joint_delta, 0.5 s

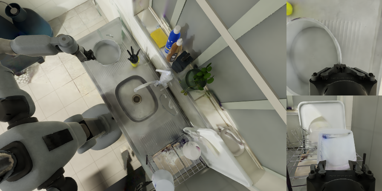R joints 42 -58 -107 110 56 16 -15, 285 -580 157, 97 -17 -19, -17 -98 0, 59. L joints 143 -2 -93 -111 0 28 66, 393 444 109, 21 2 -98, -97 -10 -21, 2. Camera 509 -86 1042, 6 8 -99, 85 -53 1

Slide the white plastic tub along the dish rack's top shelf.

R520518489498497488521501 L500500500500500500500498
